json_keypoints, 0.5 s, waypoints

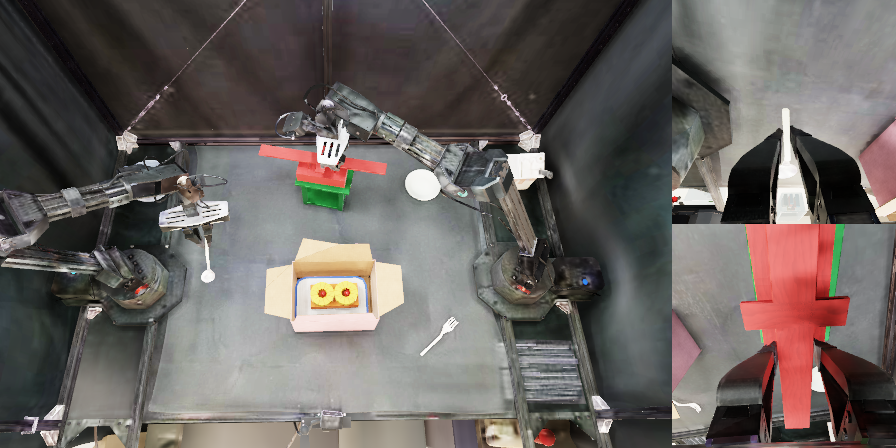R 247 -16 183, -1 -1 -100, 98 -21 -1, 29. L 73 298 98, -26 -4 -96, 19 -98 -1, 5. Camera -308 4 1033, 42 -2 -91, -2 -100 1
{"right": {"points": [248.4, -14.9, 303.1, 222.9, -10.9, 183.3, 270.9, -21.3, 182.8]}, "left": {"points": [104.7, 302.6, 213.8, 75.7, 285.6, 98.0, 71.1, 309.7, 98.2]}}

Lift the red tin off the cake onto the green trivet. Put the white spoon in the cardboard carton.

{"right": {"points": [252.5, -20.0, 307.9, 242.0, -18.0, 188.0, 261.5, -22.3, 187.9]}, "left": {"points": [104.7, 302.5, 213.8, 75.3, 287.8, 98.0, 71.5, 307.5, 98.2]}}
